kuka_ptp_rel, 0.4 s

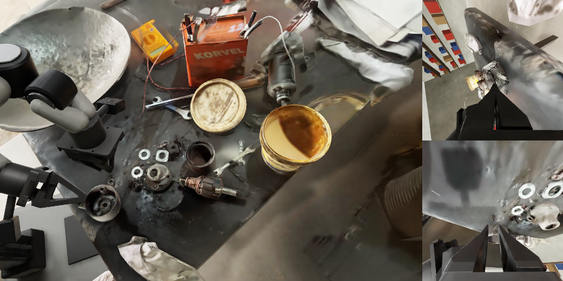R joints -51 0 -70 -62 -28 85 -82, 461 -54 45, -15 -24 -96, 88 -48 -2, 20. L joints 24 16 -43 -122 -115 -1 -39, 404 -102 43, 74 -41 -53, -32 48 -82, 0. Camera 649 -314 558, 6 43 -90, 95 -30 -8

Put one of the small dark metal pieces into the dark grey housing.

R: PTP_REL {A1 1.42, A2 -1.50, A3 0.22, A4 2.68, A5 0.13, A6 -0.49, A7 1.95}
R: GRIP(18.8)
L: PTP_REL {A1 -0.54, A2 -0.31, A3 0.12, A4 0.75, A5 0.38, A6 0.02, A7 0.15}
